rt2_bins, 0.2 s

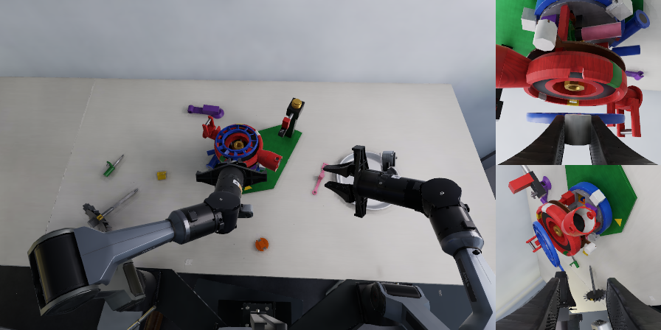R 253 -155 244, 40 71 -57, -67 -19 -71, 35. L 294 75 201, 76 -1 -65, -3 100 -5, 18. Camera -17 24 871, 42 2 -91, 5 -100 0

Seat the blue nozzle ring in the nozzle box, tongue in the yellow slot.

0 128 128 128 128 128 128 164 128 125 124 127 129 127 246
